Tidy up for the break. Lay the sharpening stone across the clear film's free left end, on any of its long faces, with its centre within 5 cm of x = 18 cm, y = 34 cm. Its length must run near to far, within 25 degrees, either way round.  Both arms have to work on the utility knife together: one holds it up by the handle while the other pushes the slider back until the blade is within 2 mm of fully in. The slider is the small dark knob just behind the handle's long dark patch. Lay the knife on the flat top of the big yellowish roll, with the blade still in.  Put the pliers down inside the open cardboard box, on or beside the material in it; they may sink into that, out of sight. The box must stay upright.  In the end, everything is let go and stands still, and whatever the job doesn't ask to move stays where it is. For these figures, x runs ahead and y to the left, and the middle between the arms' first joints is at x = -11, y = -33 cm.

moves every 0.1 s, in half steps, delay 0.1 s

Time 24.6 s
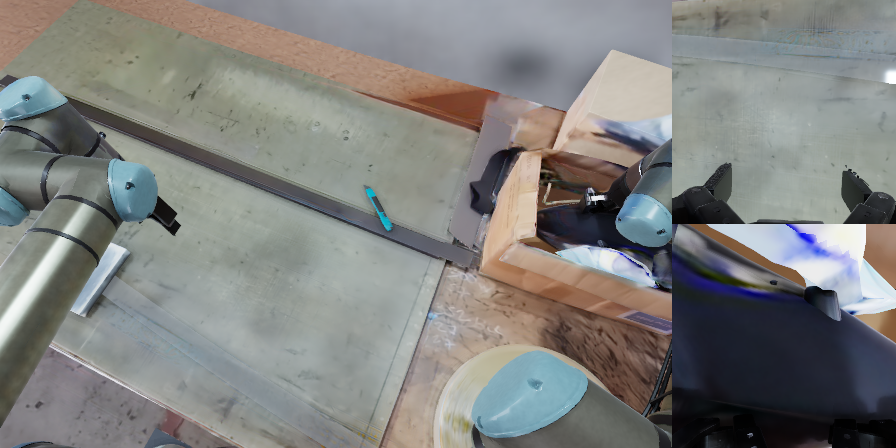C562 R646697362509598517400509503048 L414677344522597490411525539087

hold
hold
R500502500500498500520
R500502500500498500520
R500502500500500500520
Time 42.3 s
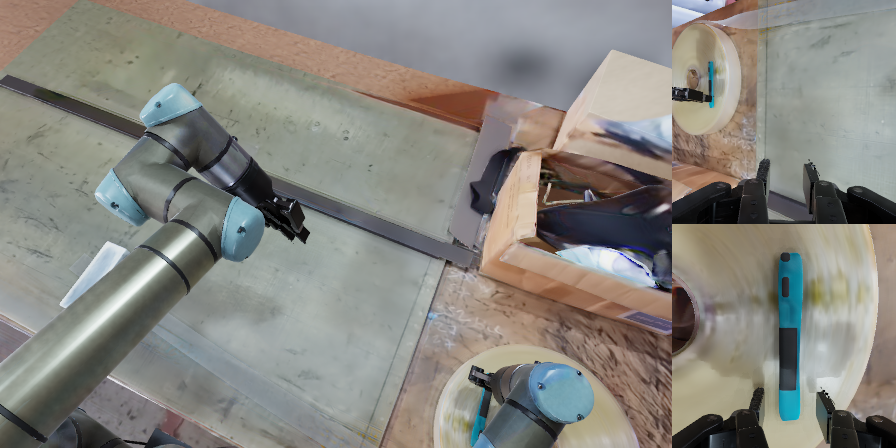C562 R581720276506599513408500540045 L483670336553581476427558535030

R502392499
R503394501
R501410502
R500440500
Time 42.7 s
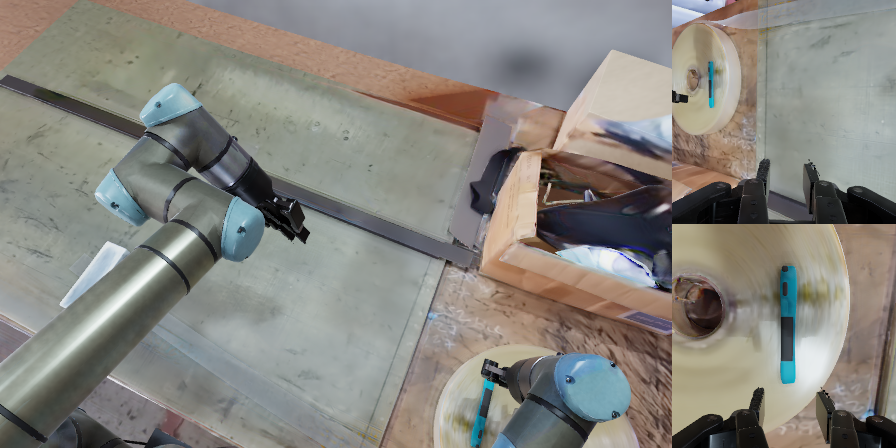C562 R581702276506599513408500540045 L483670336553581476427558535030

R500460500
R500484500
R503492501
hold
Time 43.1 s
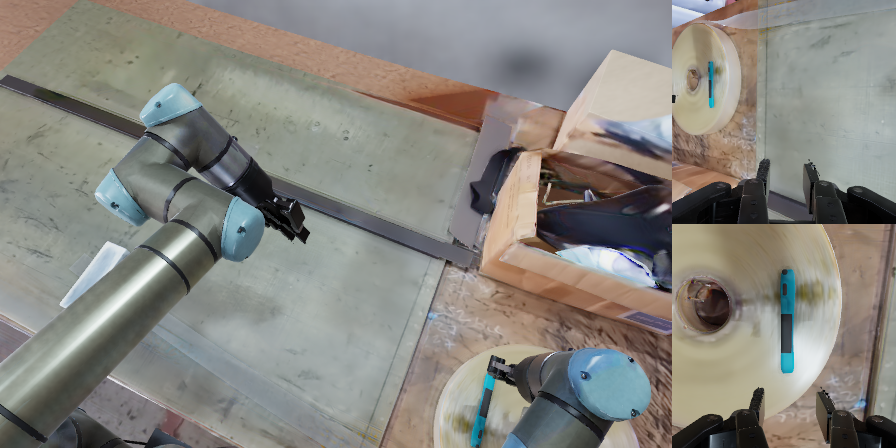C562 R581698275506599513408500540045 L483670336553581476427558535030

hold
hold
hold
hold
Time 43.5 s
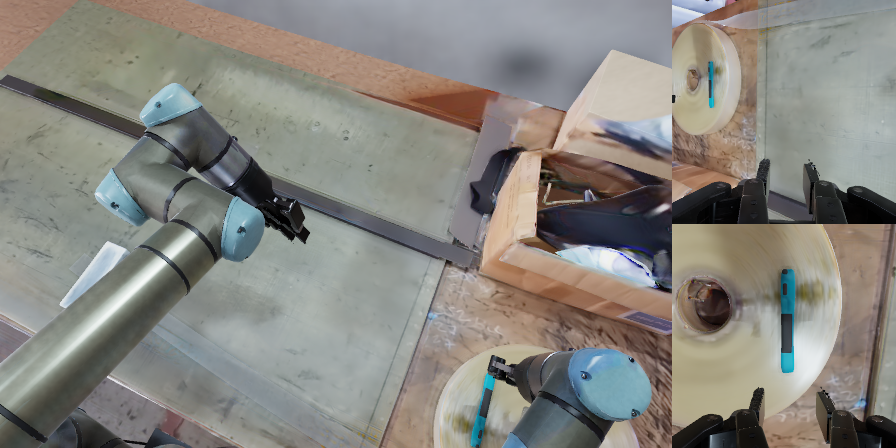C562 R581697276506599513408500540045 L483670336553581476427558535030

hold
hold
hold
hold
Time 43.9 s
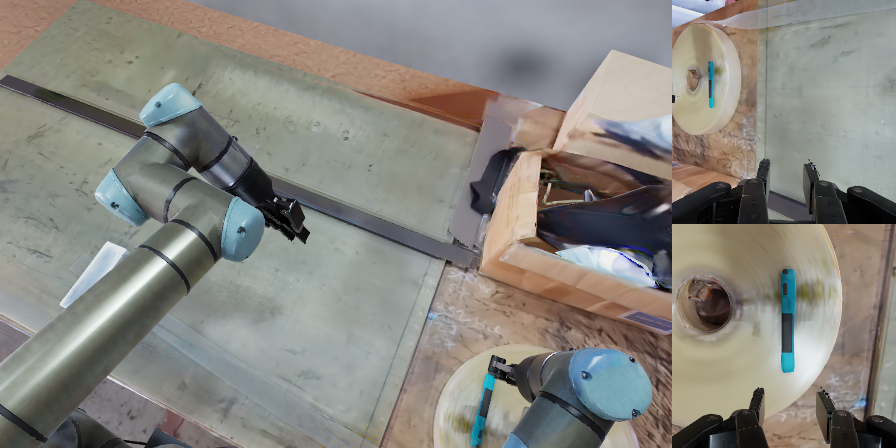C562 R581697276506599513408500540045 L483670336553581476427558535030

hold
hold
hold
hold
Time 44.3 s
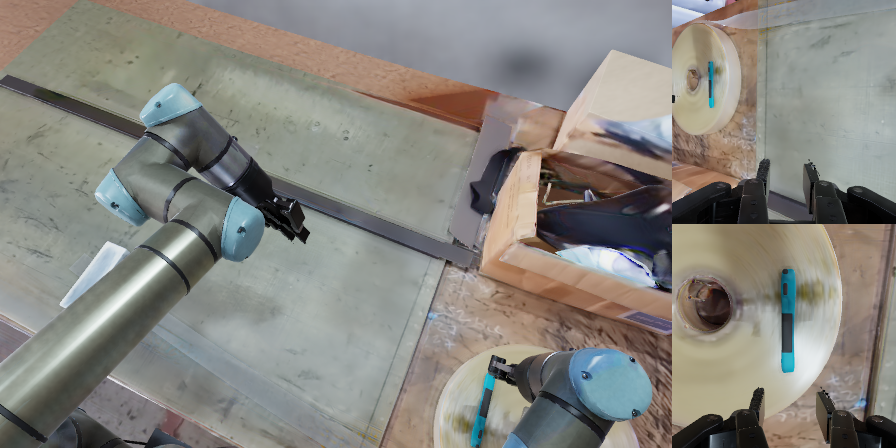C562 R581697276506599513408500540045 L483670336553581476427558535030

done
